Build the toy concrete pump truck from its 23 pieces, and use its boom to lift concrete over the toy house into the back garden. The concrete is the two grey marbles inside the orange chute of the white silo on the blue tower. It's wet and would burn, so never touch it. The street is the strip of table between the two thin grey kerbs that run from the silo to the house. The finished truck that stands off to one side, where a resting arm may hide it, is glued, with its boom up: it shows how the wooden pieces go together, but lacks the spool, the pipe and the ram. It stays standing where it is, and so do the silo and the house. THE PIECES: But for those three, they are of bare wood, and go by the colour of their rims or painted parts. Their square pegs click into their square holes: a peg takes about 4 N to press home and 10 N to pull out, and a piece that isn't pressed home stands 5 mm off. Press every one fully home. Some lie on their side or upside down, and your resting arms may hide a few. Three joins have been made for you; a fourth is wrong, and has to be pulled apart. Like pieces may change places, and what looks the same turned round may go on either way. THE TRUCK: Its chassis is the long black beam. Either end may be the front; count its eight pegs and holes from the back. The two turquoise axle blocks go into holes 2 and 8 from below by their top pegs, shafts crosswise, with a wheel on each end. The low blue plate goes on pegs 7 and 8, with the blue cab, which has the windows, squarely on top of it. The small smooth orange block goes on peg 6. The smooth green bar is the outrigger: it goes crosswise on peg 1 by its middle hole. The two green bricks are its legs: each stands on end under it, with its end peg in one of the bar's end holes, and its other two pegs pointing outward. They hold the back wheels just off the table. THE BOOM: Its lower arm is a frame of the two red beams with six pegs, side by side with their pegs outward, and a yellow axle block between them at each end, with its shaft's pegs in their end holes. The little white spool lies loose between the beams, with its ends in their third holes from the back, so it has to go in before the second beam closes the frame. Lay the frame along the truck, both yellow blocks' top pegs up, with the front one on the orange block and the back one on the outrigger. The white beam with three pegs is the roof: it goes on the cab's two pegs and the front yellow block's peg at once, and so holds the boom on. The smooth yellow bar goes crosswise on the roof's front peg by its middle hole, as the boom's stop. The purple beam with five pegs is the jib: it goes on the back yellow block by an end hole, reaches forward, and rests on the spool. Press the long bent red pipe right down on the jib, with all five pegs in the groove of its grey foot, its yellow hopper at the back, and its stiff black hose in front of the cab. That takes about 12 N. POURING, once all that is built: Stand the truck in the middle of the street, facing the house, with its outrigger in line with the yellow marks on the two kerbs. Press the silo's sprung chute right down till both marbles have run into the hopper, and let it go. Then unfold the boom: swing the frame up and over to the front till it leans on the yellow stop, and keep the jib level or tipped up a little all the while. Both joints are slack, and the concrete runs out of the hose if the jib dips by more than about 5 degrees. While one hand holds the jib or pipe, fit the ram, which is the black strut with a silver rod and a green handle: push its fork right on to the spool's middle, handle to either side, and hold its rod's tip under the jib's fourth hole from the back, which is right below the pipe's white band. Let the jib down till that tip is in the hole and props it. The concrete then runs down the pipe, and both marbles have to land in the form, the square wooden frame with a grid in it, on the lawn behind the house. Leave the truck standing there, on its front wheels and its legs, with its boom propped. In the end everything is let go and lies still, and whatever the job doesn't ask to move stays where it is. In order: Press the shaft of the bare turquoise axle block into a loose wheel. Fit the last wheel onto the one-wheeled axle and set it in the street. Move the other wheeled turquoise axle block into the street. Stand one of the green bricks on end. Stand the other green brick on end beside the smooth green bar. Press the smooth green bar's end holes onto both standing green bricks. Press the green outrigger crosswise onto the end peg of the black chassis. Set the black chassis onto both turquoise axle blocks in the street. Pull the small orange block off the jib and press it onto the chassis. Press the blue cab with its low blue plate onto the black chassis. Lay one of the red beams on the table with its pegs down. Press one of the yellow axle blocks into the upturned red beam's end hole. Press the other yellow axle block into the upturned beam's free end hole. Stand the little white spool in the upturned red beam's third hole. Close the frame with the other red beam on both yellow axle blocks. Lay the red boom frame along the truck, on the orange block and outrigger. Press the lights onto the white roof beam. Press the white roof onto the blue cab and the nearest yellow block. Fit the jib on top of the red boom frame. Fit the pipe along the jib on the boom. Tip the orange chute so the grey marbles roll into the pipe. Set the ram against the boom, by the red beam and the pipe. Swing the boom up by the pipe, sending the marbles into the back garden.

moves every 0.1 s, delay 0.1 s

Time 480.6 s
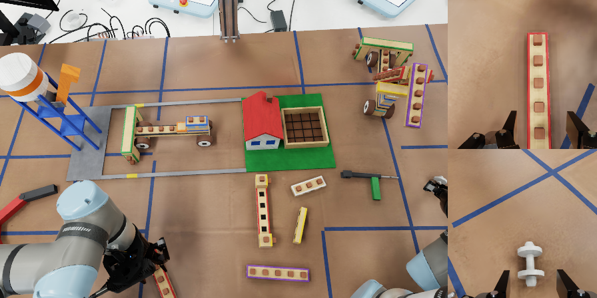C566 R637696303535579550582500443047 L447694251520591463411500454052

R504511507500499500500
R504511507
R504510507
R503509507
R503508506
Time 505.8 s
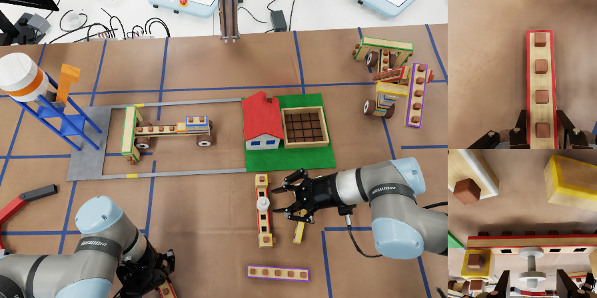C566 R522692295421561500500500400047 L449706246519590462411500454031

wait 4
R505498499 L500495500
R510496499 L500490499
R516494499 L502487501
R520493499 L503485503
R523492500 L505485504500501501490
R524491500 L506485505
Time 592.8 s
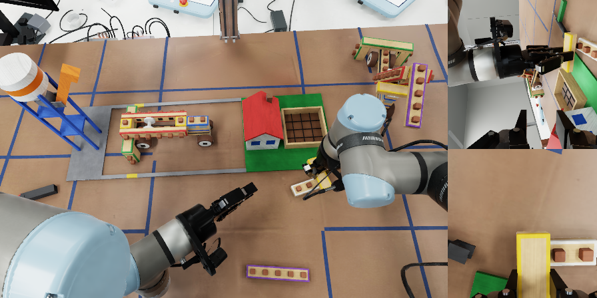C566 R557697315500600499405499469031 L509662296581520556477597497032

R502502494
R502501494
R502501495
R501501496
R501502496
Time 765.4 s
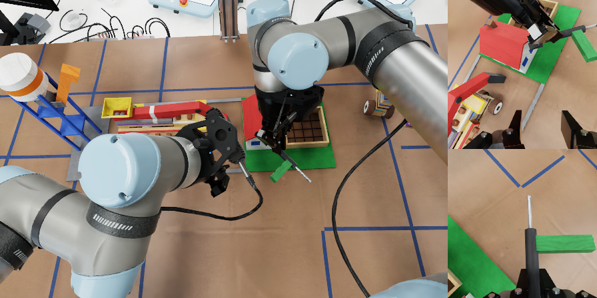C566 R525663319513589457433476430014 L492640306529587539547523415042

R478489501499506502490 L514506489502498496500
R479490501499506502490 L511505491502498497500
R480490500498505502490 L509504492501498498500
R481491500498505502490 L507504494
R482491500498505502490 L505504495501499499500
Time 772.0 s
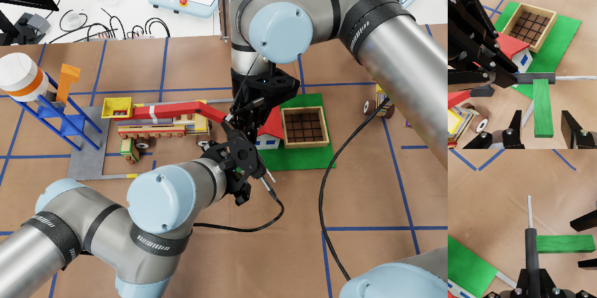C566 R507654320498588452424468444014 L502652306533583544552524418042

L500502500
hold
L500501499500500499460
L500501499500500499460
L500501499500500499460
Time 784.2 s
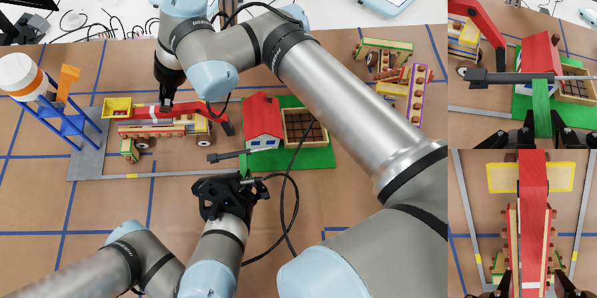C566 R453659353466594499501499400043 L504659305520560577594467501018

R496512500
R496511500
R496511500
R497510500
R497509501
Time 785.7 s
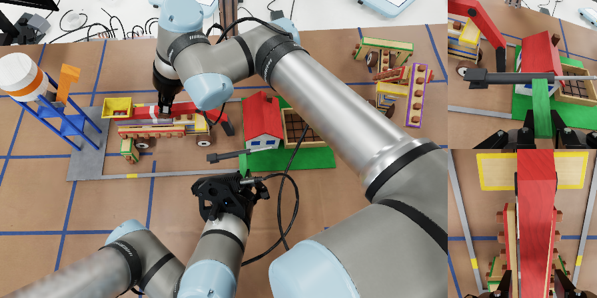C566 R450666353466594499501499400043 L504659305520560577594467501018

R499504500
R499504500
R499504500
R499504500
R499504500
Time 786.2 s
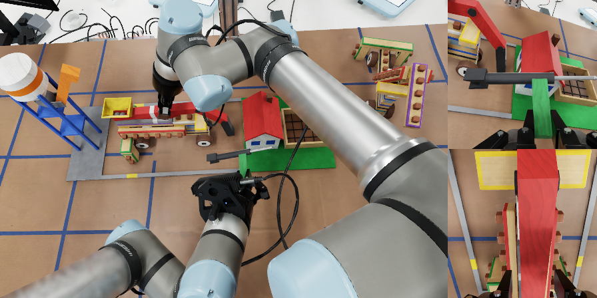C566 R450667353466594499501499400043 L504659305520560577594467501018

R499504501
R500503501
hold
hold
R500501500500500500460
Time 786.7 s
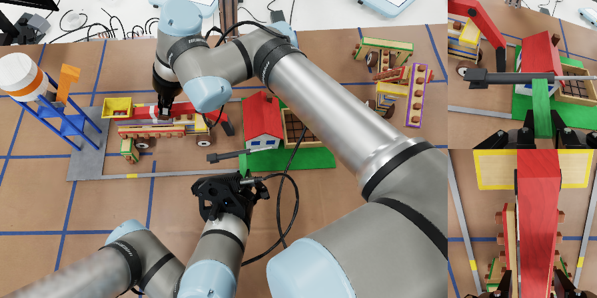C566 R449668353466594499501499400043 L504659305520560577594467501018

R500500500500500500460
R500500500500500500460
hold
R500500500500500500470
R500500500500500500476
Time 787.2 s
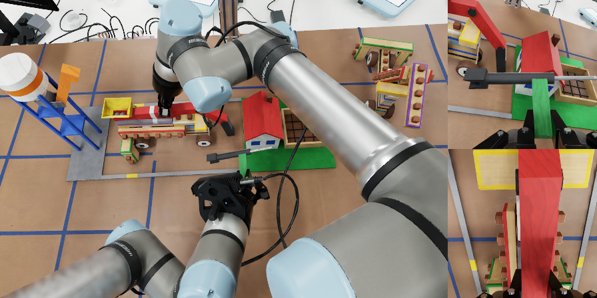C566 R449668353466594499501499400024 L504659305520560577594467501018

R500500500500500500476
R500500500500500500476
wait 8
R500498500500500499490
R500496500
R499491500501500497490
R498487500501500496490
R497482501501500495490
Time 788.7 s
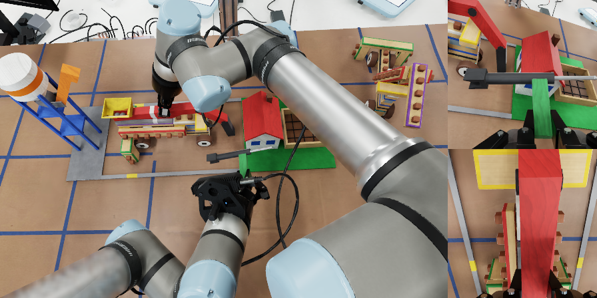C566 R449668353467594499501499400024 L504659305520560577594467501018

R496479501501500494490
R496477501501500493490
R496475501500500493490
R497473500500500493490
R498471500500500493490
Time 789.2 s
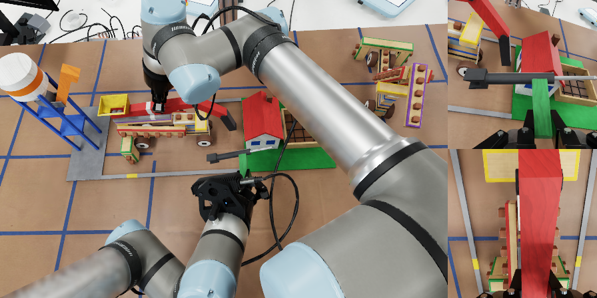C566 R448662353473596499501499400024 L504659305520560577594467501018

R500470500501500494490
R502469500501500495490
R505468500501500497490
R508468501
R511468501
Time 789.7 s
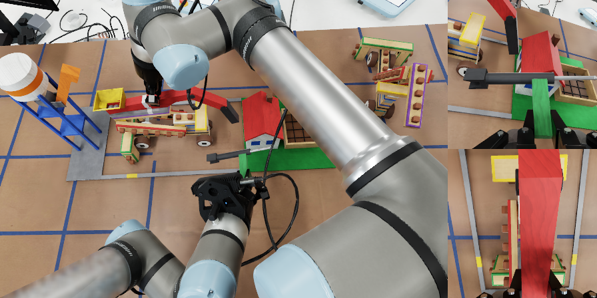C566 R449654353479598499501499400024 L504659305520560577594467501018

R514467501
R516467502500500501490
R518469502
R519470502500500502490
R520471502
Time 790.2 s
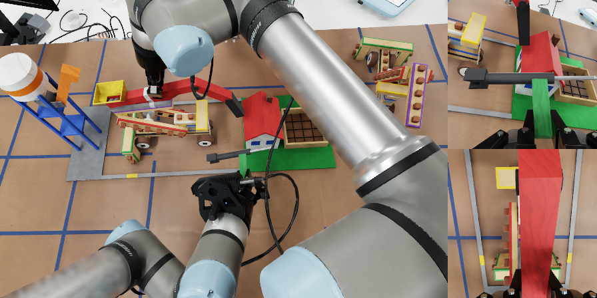C566 R453646353479598499502499400024 L504659305520560577594467501018

R522472502501500503490
R523473502
R524475501
R525476501500500503490
R526478501
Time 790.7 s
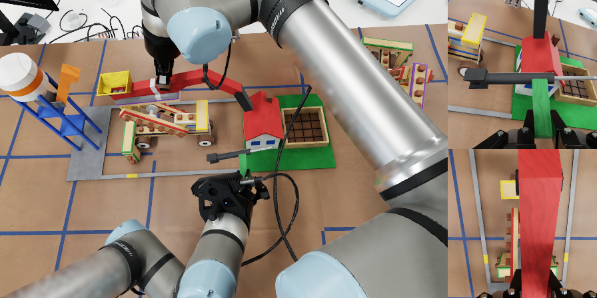C566 R459638353477597499502500400024 L504659305520560577594467501018

R527479501
R527481501
R526483501500500502490
R523486501
R523488501
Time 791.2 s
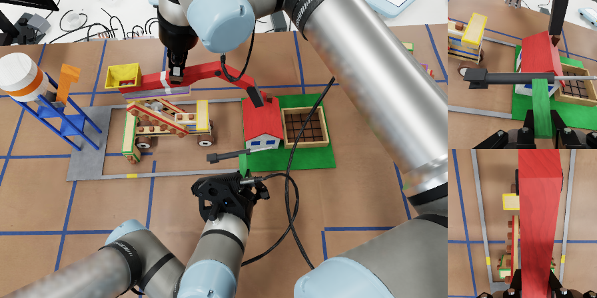C566 R466633353475597499502499400024 L504659305520560577594467501018

R523489501
R521490501500500502490
R522490501
R522491501
R521491501
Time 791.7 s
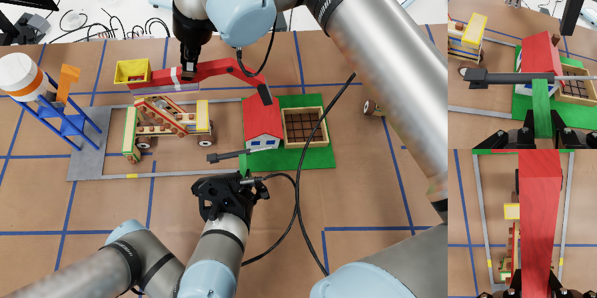C566 R473631354474597499502499400024 L504659305520560577594467501018

R522492501
R523492501
R522493501
R523494501
R523494501
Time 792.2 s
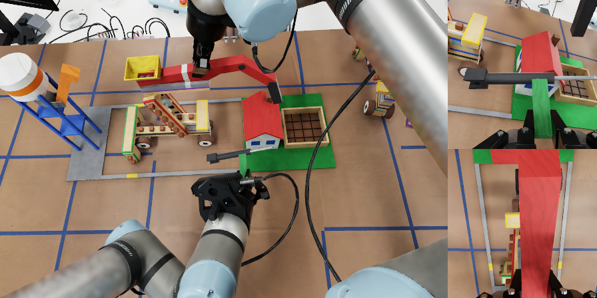C566 R479629354473596499502499400024 L504659305520560577594467501018

R522495501
R523496501
R523496501
R522497500
R522498500
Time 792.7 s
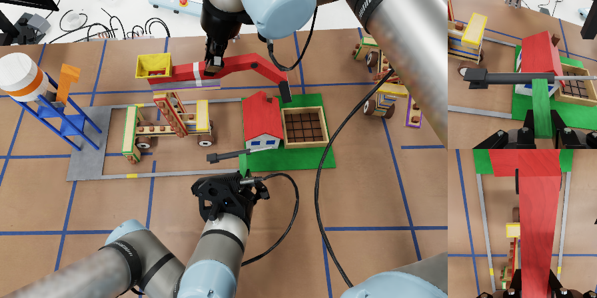C566 R486628354473596499502499400024 L504659305520560577594467501018

R523498501
R522499501
R522499501
R523500501
R521501501
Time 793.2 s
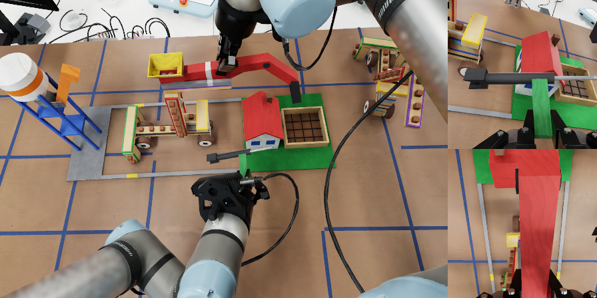C566 R492628354473596499502499400024 L504659305520560577594467501018

R522502501
R522502501
R520502501
R519503501
R518503501
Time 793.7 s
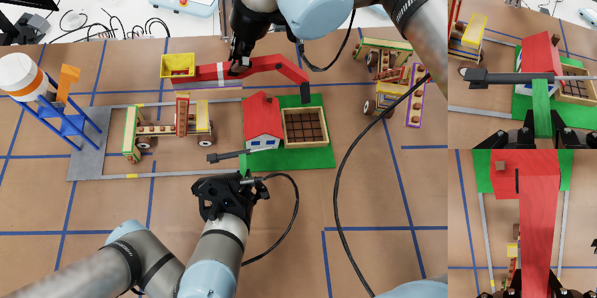C566 R499629354473596499502499400024 L504659305520560577594467501018

R517504501
R514503500
R513503500
R511503500
R511503500
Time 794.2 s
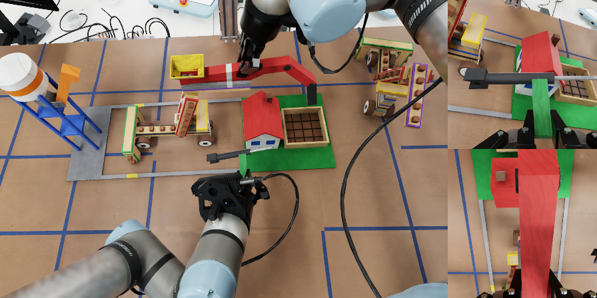C566 R503631354473596499502499400024 L504659305520560577594467501018

R510503500
R508501500
R507501500
R507501500
R507501500
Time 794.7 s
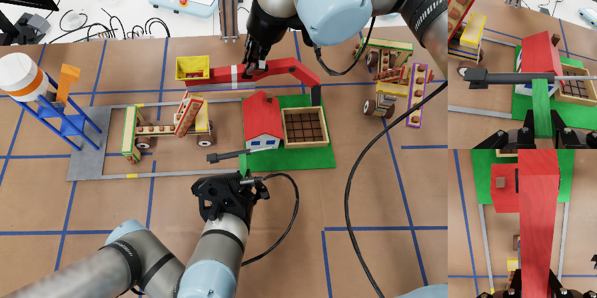C566 R506632354473596499502499400024 L504659305520560577594467501018

R506501500
R506501500
R505501500
R504500500
R504500500
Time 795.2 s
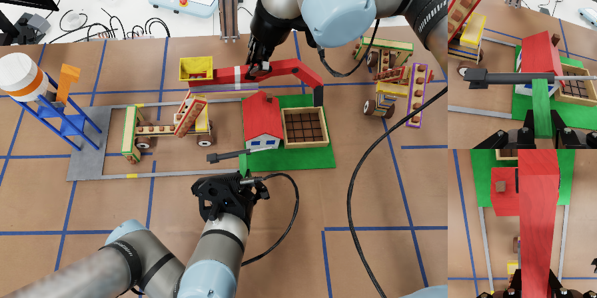C566 R508633354473596499502499400024 L504659305520560577594467501018

R504500500
R504500500
R504501500
R504501500
R504501500
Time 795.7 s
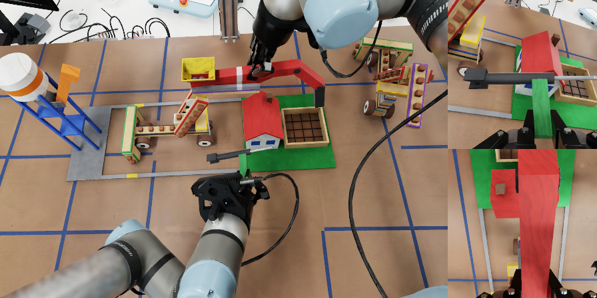C566 R509634354473596499502499400024 L504659305520560577594467501018

R504500500
R503500500
R503500500
R503500500
R503500500
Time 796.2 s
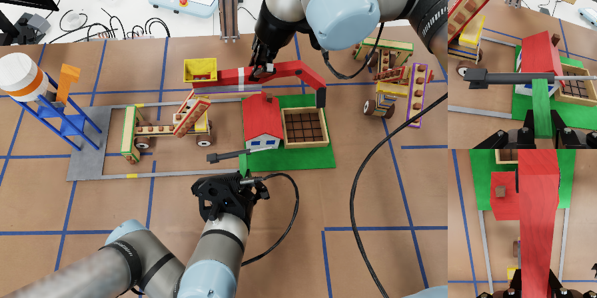C566 R510635354473596499502499400024 L504659305520560577594467501018

R503499500
R502499500
R501498500
R501498500
R500498500
R500498500
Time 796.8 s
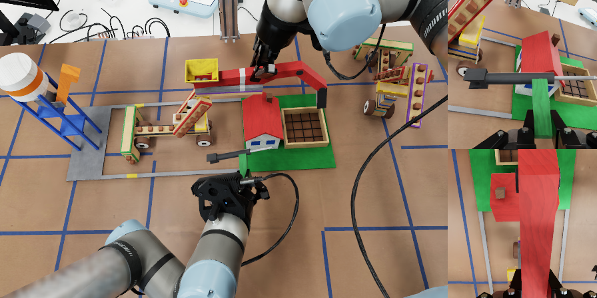C566 R510635354473596499502499400024 L504659305520560577594467501018

hold
hold
hold
hold
hold
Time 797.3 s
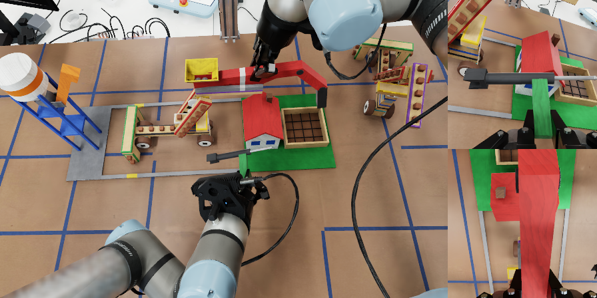C566 R510634354473596499502499400024 L504659305520560577594467501018

hold
R500500501 L500500506
R501500501 L500500512
L500500517
R501499501500500499490 L500500522
L500500524
R502500500 L499499525
R501500500500500498490 L499499525501500499490
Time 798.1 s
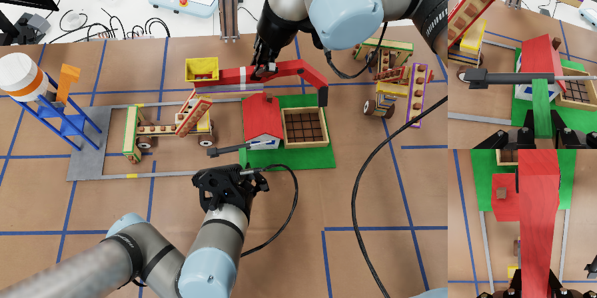C566 R511634354473596499502500400024 L504660309520560577594467501018

L499499520
L500499520
R500500499500500498490 L500499520
L500499522
L500499524
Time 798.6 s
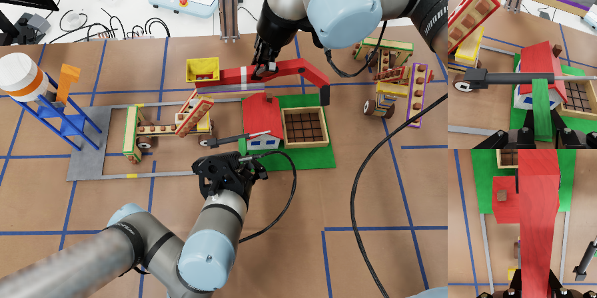C566 R511634354475597499502500400024 L504660316521560577594466501018

L499499525
R501500500500500499490 L499499522
L499500523
L499500523
L499500524
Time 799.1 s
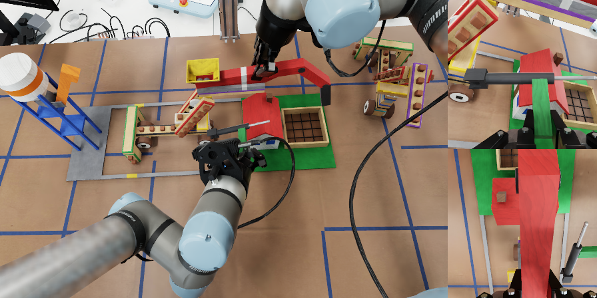C566 R511634354477597499502499400024 L504659322521560577594466501018

R500500500500500499490 L499499525
L499499524
L499499524
L499499523
L499500521
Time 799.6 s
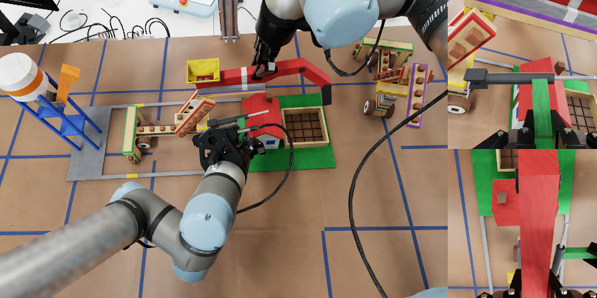C566 R511634354478597499502499400024 L504659329521560577594466501018

L499500519
L499500518
L499500513
L499499512
L498499511
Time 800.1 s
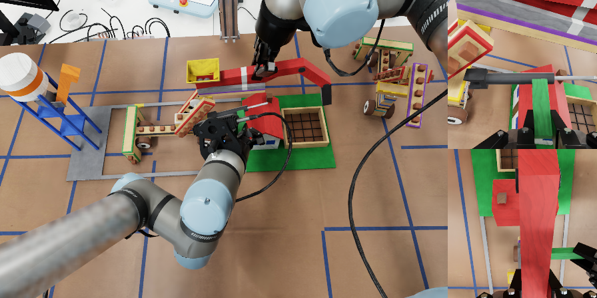C566 R511634354478597499502499400024 L504659335521560577594466501018

L498499511
L498499511
L499499510
L499500510
L499500509
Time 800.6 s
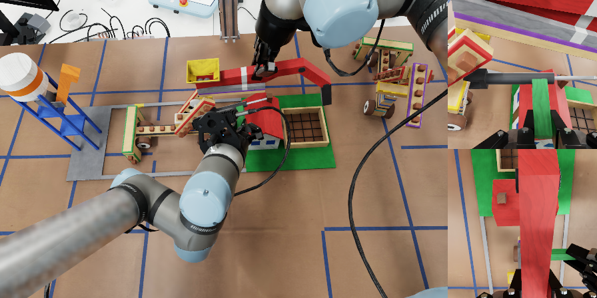C566 R511634354478597499502499400024 L503659338521560577594466501018

L499500508
L499500507
L498499506
L498499505
L498499504
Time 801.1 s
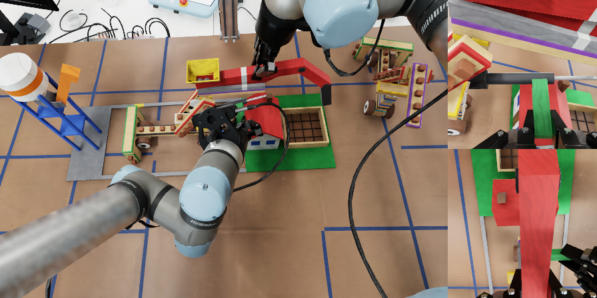C566 R511634354478597499502499400024 L503659340521560577594466501018

L497499504
L497498504
L497498504
L497498504
L498498503
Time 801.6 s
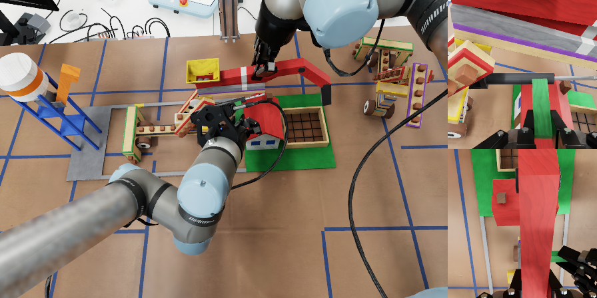C566 R511634354478597499502499400024 L502659341521560577594466501018

L498498503
L498497502
L497497501
L497497501
L497497500
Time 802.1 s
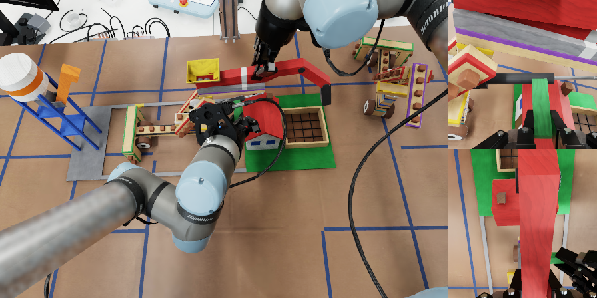C566 R511634354478597499502499400024 L502659342521560577594466501018

L498498500
L498499499
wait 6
L500499500
L499499500
L498499500
L497499500
L496500500
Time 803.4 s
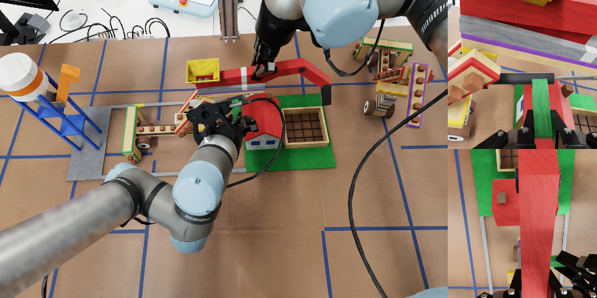C566 R511634354478597499502499400024 L501658342521559578594466501018

L496500500
L496500500
L496500500
L496499500500499500490
L496500500
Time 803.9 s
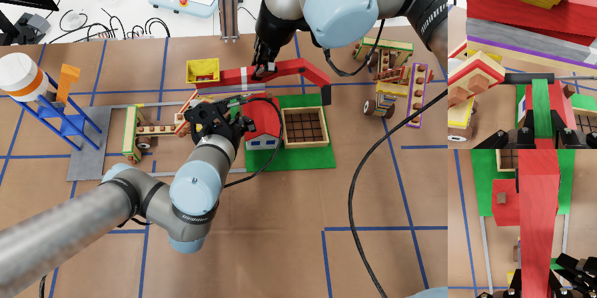C566 R511634354478597499502499400024 L499658342521560578594466501018

L496500500
L496500500
L496500500
L496499501
L497500501
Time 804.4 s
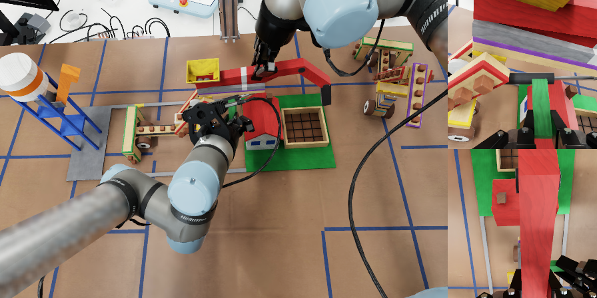C566 R511634354478597499502499400024 L498657342520560578594466502018

L497500500
L497501500
L496501500
L496501500
L497501500
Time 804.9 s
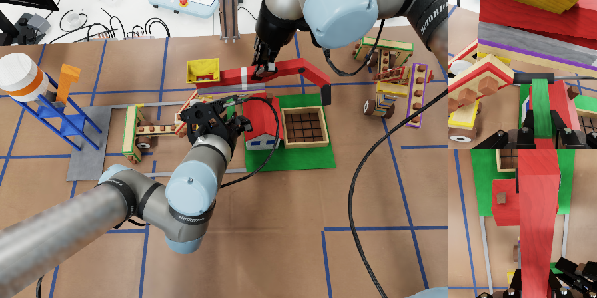C566 R511634354478597499502499400024 L497657342520560578594466502018

L497501500
L497501500
L497501500
L496501500
L497501500
